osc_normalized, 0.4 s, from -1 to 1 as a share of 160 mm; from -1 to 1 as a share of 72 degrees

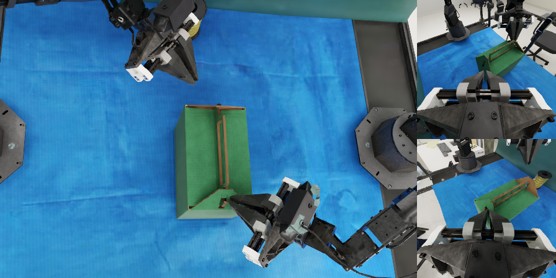R -145 -21 178, 50 70 -51, 82 -58 1, 0. L 81 60 216, -51 -70 -51, -80 59 0, 0. Camera -249 189 892, 29 -22 -93, -5 -98 21

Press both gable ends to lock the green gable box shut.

[0.000, 0.000, 0.000, 0.000, 0.000, 0.000, 1.00, 0.000, 0.000, 0.000, 0.000, 0.000, 0.000, 1.00]
